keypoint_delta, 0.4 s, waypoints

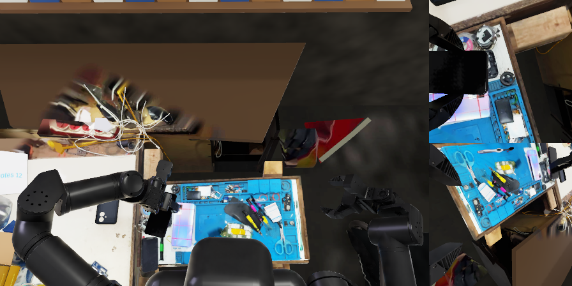R 387 1133 303, -58 77 27, 42 0 91, 94. L -180 1230 284, 1 100 3, 97 0 -24, 76. Camera 1289, 1 91 41, 100 -1 0

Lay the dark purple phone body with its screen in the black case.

R500500500502500504498500496 L350503538475501506523500495
